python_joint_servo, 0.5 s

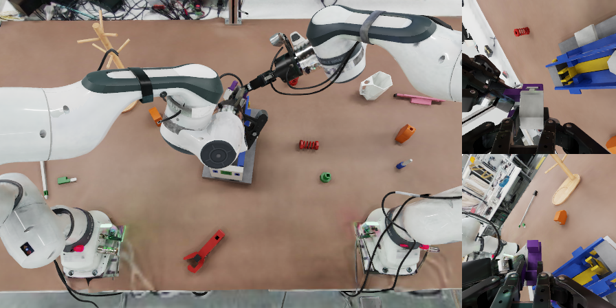R joints 13 2 25 -126 77 130 -60, 391 -25 311, -17 84 -52, 62 -32 -71, 17. L joints -50 1 -16 -127 69 135 5, 363 17 302, 76 -11 -64, -53 47 -71, 32. Camera -86 22 1039, 34 0 -94, -1 -100 0
right.servo_j([0.230, 0.041, 0.429, -2.204, 1.348, 2.262, -1.055])
right.gripper.move(0.017)
left.servo_j([-0.881, 0.022, -0.282, -2.211, 1.204, 2.356, 0.091])
left.gripper.move(0.032)

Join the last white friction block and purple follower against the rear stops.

right.servo_j([0.230, 0.040, 0.429, -2.205, 1.349, 2.259, -1.061])
right.gripper.move(0.000)
left.servo_j([-0.885, 0.000, -0.286, -2.232, 1.202, 2.341, 0.083])
left.gripper.move(0.047)
